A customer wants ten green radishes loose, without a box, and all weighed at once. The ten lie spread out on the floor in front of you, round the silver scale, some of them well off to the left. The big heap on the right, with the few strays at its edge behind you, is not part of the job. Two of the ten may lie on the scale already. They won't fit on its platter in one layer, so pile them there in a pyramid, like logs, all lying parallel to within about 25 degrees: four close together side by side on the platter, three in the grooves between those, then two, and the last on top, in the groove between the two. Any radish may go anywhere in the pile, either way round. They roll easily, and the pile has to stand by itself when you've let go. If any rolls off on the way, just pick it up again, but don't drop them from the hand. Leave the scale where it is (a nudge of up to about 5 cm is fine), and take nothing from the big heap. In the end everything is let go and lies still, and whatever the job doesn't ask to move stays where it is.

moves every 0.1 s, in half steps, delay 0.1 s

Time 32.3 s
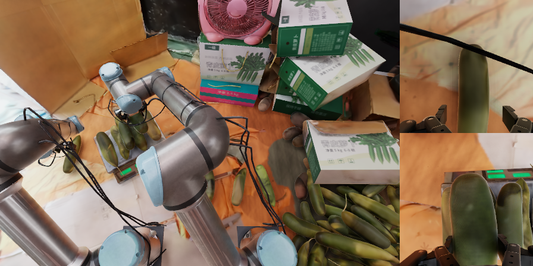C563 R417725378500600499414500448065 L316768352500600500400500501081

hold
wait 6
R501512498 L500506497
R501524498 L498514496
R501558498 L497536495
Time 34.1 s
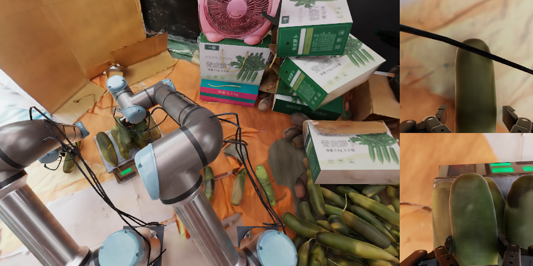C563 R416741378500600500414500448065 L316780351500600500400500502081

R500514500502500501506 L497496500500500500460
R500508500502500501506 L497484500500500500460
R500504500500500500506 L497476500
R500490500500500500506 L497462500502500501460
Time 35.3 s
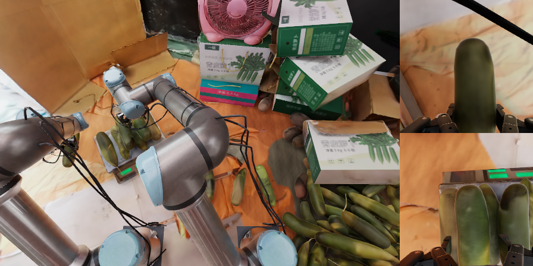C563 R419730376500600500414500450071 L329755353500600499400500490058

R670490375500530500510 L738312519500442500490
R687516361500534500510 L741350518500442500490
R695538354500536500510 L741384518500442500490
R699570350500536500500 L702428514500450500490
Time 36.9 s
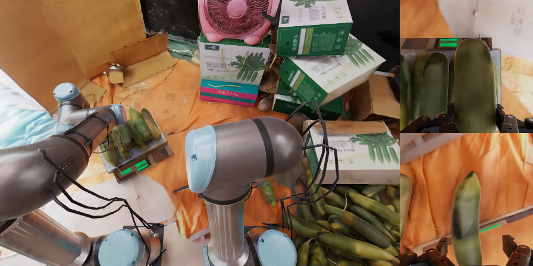C563 R502766314500600500400500499081 L382726357500600499414500449058

R512508489
R507504495
R503502497
hold
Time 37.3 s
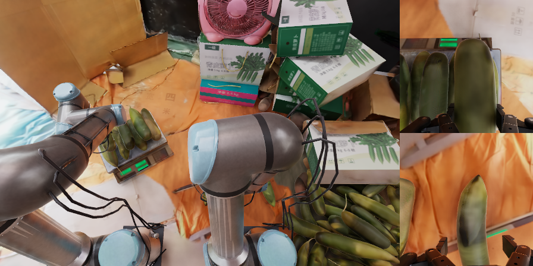C563 R505767312500600500400500500081 L382726357500600499414500449058

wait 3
R498508499
R498516496500502500500 L500500500503498500490
R498536493500504500500 L500512500
R497554492 L500524500
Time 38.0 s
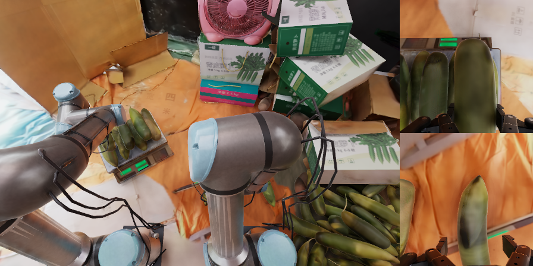C563 R505768312500600500400500501081 L381726357500600500414500449058

R498564493 L501558498
R497566495 L501592498
R498562499 L501598498
R498556499 L501598496
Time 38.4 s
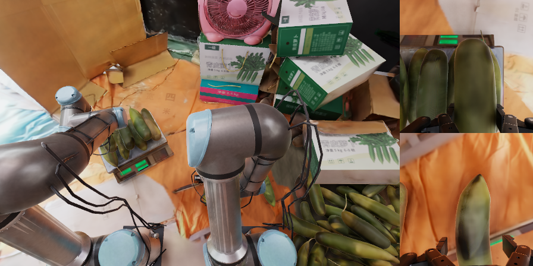C563 R505775311500600500400500502081 L381732358500600501414500448058

R500540500 L501580496
R500526500 L501564496
R500508500500502500460 L501546496
R499494502500502500460 L501534496
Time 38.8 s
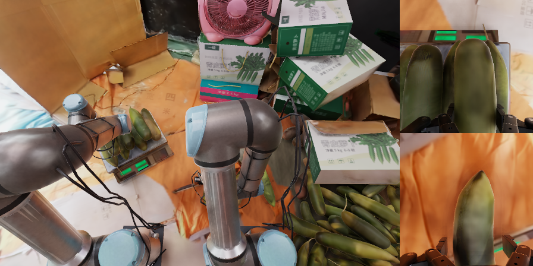C563 R505781311500600500400500502081 L381741358500600501414500448058

R499482502500502500460 L501522496498500499514
R499474502 L501514496498500499506
R499464502500500500460 L501508496500500500506
R497454500500500500460 L500506497499500502506
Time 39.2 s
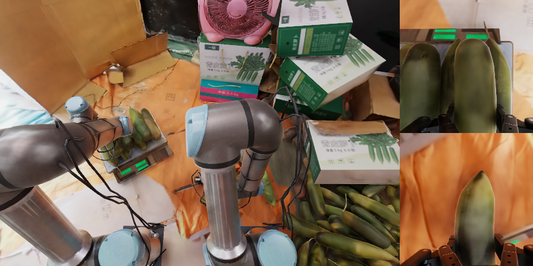C563 R505779311500600500400500503058 L381744358500600501415501448058

R486420507500498500460 L500492497499500502506
R474386512500496500460 L501482496
R426352534500490500490 L503438497
R380326552500484500490 L503396500
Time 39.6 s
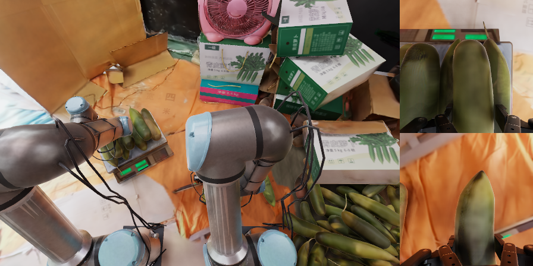C563 R503771311500600499400500502058 L381744357500600500415500448064

R336310573500478500490 L490370494
R305300585502472501490 L478358486
R287294590502470501490 L434386454
R276290594502468501490 L394416424
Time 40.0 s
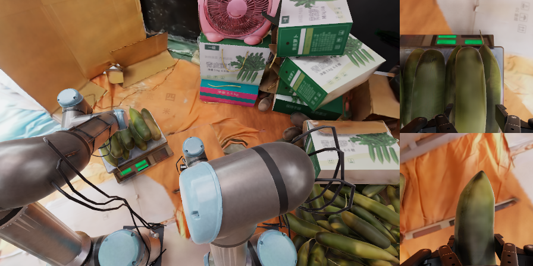C563 R487751320500600499400500494058 L380731356500600500415500448064

R271298596502468501490 L355448398500500500523
R270306594500468500490 L328470377500500500523
R269348596500468500490 L313484367501500498523
R269388596500468500490 L304490359501500498523
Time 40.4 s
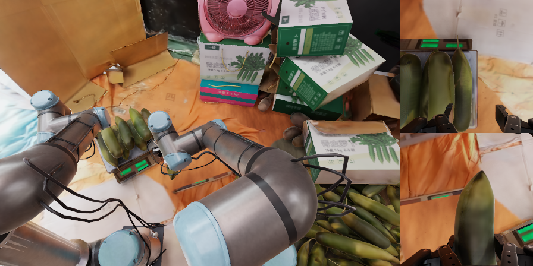C563 R460727332500600500402500481058 L365723346500600500415500448068

R269430596500468500490 L306494358501500498516
R270460597500468500490 L309496360
R270480597500466500490 L343498385
R269490599500466500490 L377498409
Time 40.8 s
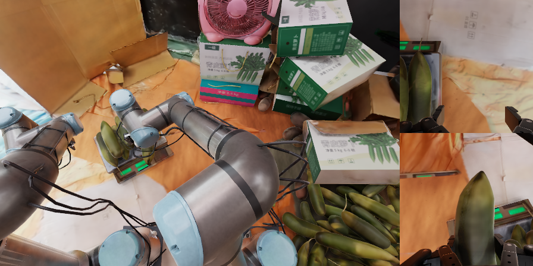C563 R433717344500600500405500468058 L342723329500600501415500448087

R273496597500468500490 L422498440
R277498595500468500490 L454500465
R314500577500474500490 L476498482
R351500562502478501490 L488498492
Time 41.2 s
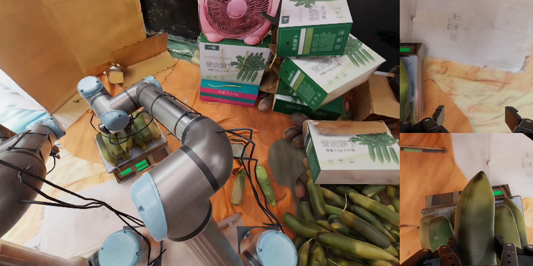C563 R406716356501600499410500455058 L330722321500600501415501448087

R401500538502486501490 L495498496
R441500523502492501490
R467498511
R483498504
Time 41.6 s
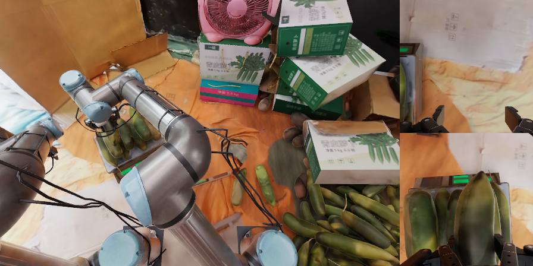C563 R392716362500600500414500449058 L329722320500600501415501448087

R490498502
R494498500
hold
hold
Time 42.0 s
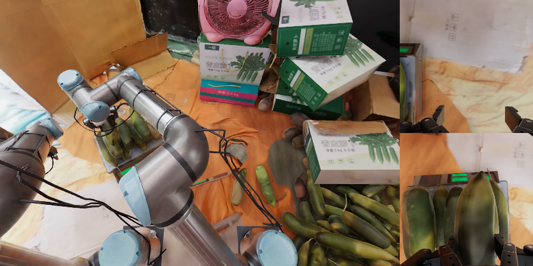C563 R390716362500600500414500449058 L329722320501600500415501448087

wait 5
R503512500498498499490
R503524500
R503558500
R502592501
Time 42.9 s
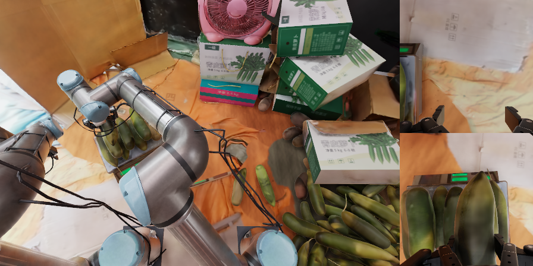C563 R390717362500600500414500448058 L329722320500600501415501448087

R502600501
R502598501
R502580501
R502564501
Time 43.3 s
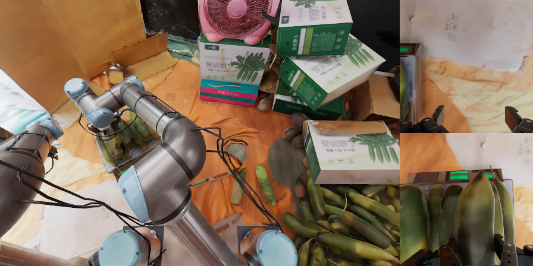C563 R390727362500600500415500448058 L329722320500600501415501448087

R502546501
R502534501
R502522501500500500514
R502514501500500500506
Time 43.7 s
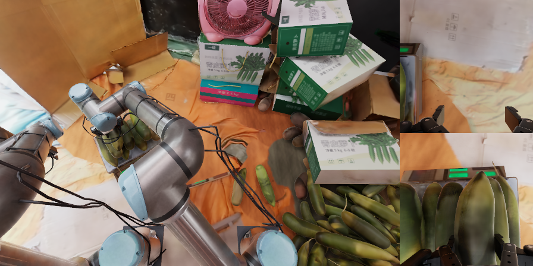C563 R390734362500600500415500448058 L329722320500600501415501448087

R502508501500500500506
R502506501500500500506
R502492501500500500506
R502480501
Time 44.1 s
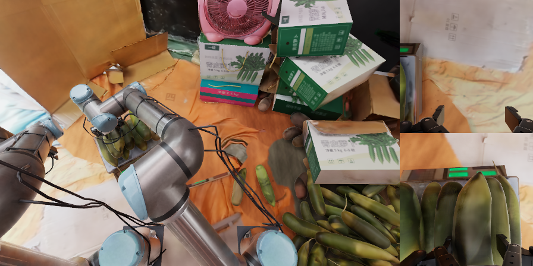C563 R390734362500600500415500448065 L329722320500600501415501448087

R498442499
R498402499
R511392496500502500500
R523398491500504500500
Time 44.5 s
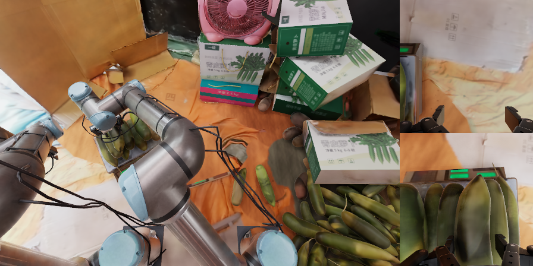C563 R390730362501600499415500448063 L329722320500600501415501448087

R575426472500512500500
R622452457500520500500
R669474440500526500516
R699486429502530501516
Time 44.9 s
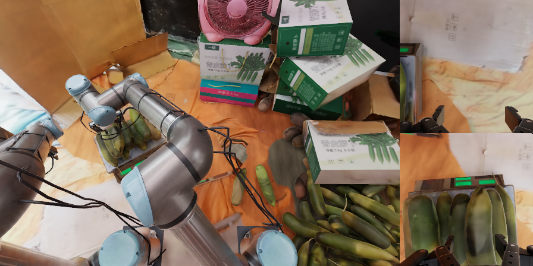C563 R398720360501600499413500451063 L329722320500600501415501448087

R719506422502534501516
R730524419502534501516
R734548417500536500506
R735568415500536500500
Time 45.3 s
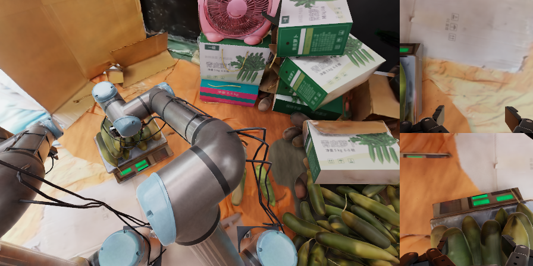C563 R423720351501600500407500463080 L329722320500600501415501448087

R736582414500536500500
R736590414500536500500
R735592413500536500500
R735594413500536500500
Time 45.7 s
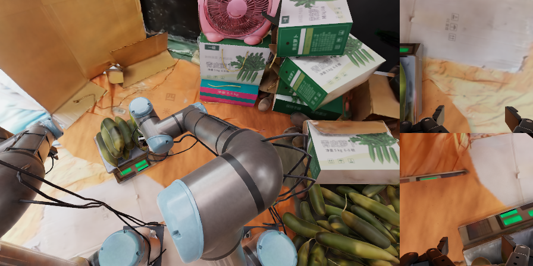C563 R451730342501600499403500477080 L329722320500600501415501448087

R735594413500536500500
R735594413500536500500
R734596414500536500500
R734596414502536501500
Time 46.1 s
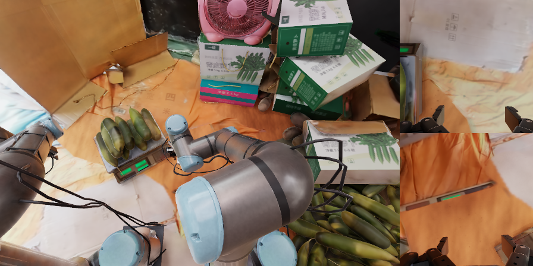C563 R480742332501600499400501492080 L329722320500600501415501448087

R734596414502536501500
R732594413502536501500
R732594413500534500500
R731594411500534500500
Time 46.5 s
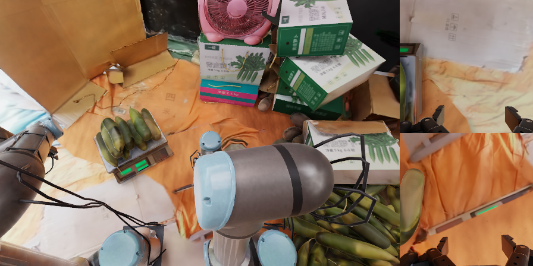C563 R508753322500600500400500507080 L329722320500600501415501448087

R711586418500532500500
R690576424500530500500
R638554445500522500500
R592536461500514500500
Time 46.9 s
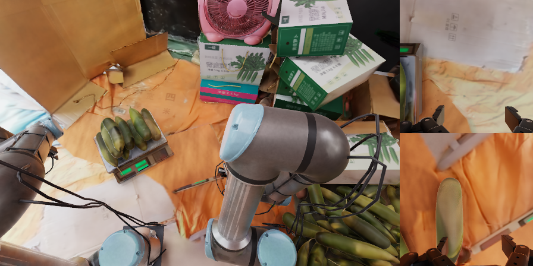C563 R534764313500600500402500521080 L329722320500600501415501448087

R552520476500508500500
R526510488
R512504495
R505502497
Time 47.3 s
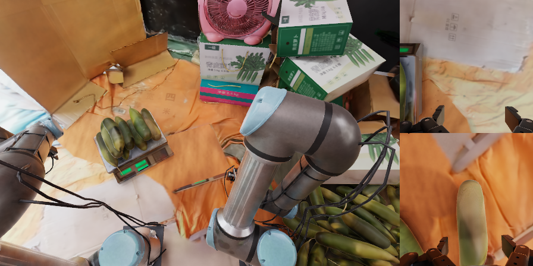C563 R543768309500600500403500525080 L329722320500600501415501448087

hold
hold
hold
hold
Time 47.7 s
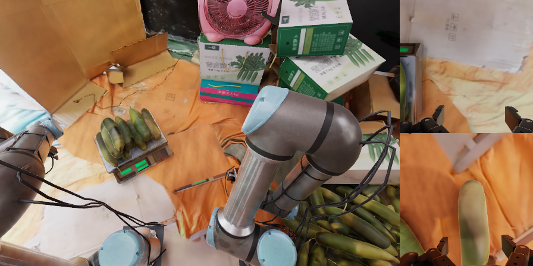C563 R543768309500600500403500525080 L329722320500600501415501448087

hold
R497508497
R495516496
R494536492
R492554491500498500500
R494562492
R495566493
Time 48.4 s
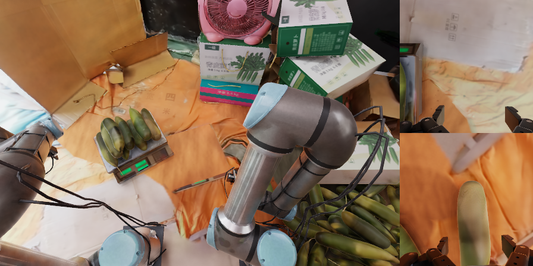C563 R543771308500600500403500525080 L329722320500600501415501448087

R497560497
R498556499
R500540500
R500528500
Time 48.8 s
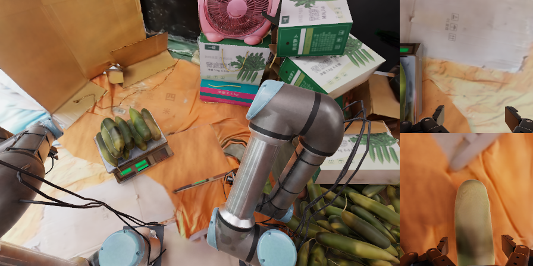C563 R542779307500600500403500525080 L329722320500600501415501448087

R500508500500500500460
R500494500500500500460
R500482503500500500460
R500474503
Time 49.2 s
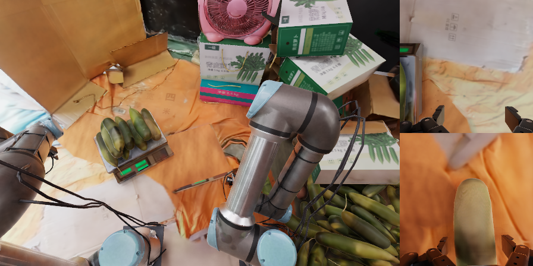C563 R542781307500600500403500525074 L329722320500600501415501448087

R500464500500500500460
R500456500500500500460
R486420507500498500460
R474386512500496500460
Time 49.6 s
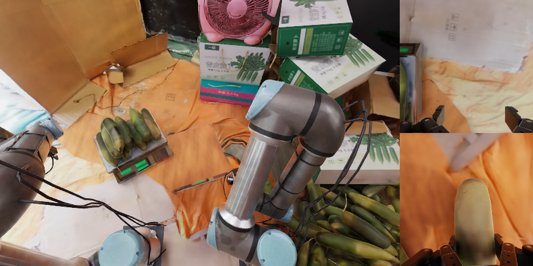C563 R543777307500600499403500525055 L329722320500600501415501448087

R427352535500488500490
R382328554500480500490
R339312575500474500490
R308302587502468501490
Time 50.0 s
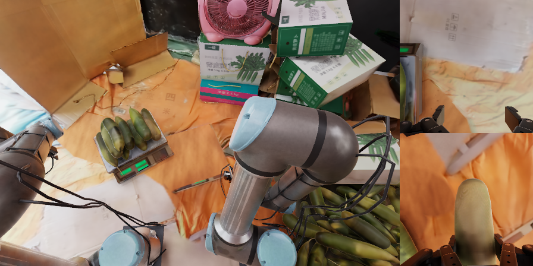C563 R536762311500600499402500520055 L329722320500600501415501448087

R288294594502466501490
R276290597502464501490
R269296599500462500490
R267302600500462500490
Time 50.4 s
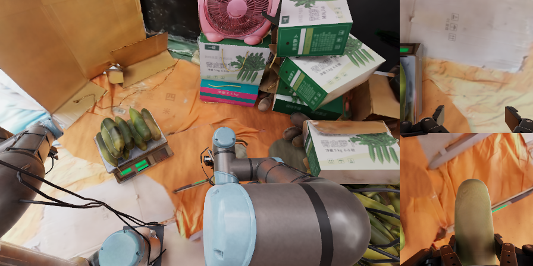C563 R512739323500600499400500507055 L329722320500600501415501448087

R267342600500462500490
R267378600500462500490
R267424600500462500490
R269456601500464500490
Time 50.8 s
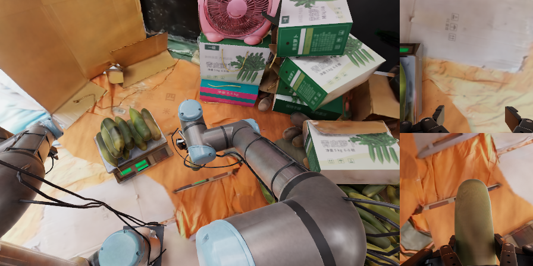C563 R485719336500600499400500491055 L329722320500600501415501448087

R268478603502464501490
R269490604502464501490
R269496604502462501490
R269498604500462500490
